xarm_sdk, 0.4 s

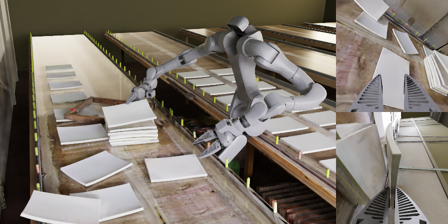R 534 -315 176, 65 75 -14, 9 11 99, 13. L 356 315 135, 70 -38 -61, 4 -83 56, 61. Camera 998 1694 875, -32 -88 -34, -94 34 0
right.set_servo_cartesian([534.2, -314.6, 176.2, 98.1, 0.1, 139.3])
right.set_gripper_position(91)
left.set_servo_cartesian([355.9, 314.8, 134.9, 137.2, -34.4, 30.3])
left.set_gripper_position(431)

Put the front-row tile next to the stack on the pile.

right.set_servo_cartesian([529.7, -317.1, 173.2, 97.8, 0.0, 138.1])
right.set_gripper_position(0)
left.set_servo_cartesian([366.9, 309.6, 132.1, 137.4, -34.4, 30.3])
left.set_gripper_position(427)
